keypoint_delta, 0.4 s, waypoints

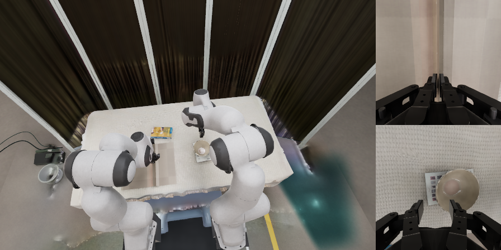R 55 1107 656, 2 98 -17, 11 -17 -98, 42. L -259 1204 503, 6 100 0, 99 -6 11, 4. Camera 1256, -2 84 54, 100 3 0

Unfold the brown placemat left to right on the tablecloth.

R500500501500500499500499499 L519507504481502497490499498
